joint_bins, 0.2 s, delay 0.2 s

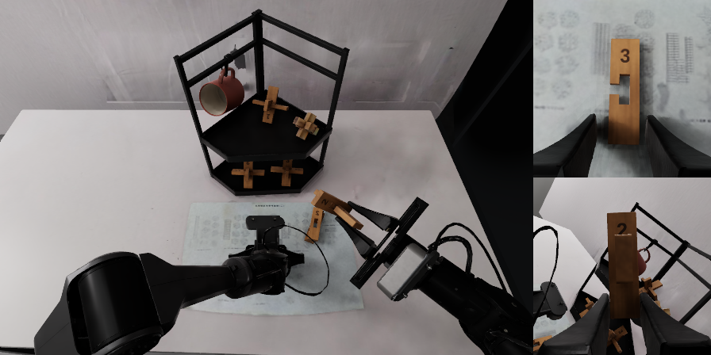R joints 7 51 -20 -64 -50 21, 237 -123 284, 68 73 1, 58 -55 60, 24. L joints -61 114 -60 44 35 -104, 271 16 17, 49 3 -87, 3 -100 -2, 40. Camera 10 2 715, 57 2 -82, 2 -100 -1

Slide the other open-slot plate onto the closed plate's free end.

128 128 128 128 128 128 29 128 128 128 129 128 127 95
